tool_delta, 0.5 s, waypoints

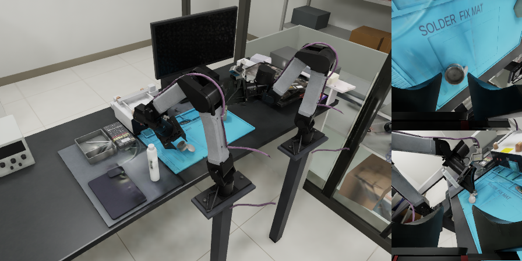R 123 661 1020, -92 -7 -38, -35 56 75, 61. L -69 804 929, 33 78 53, 80 -53 28, 54. Camera 846, 0 62 78, 100 0 0

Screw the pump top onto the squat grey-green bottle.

R500500500500500500499 L498501505500500498501
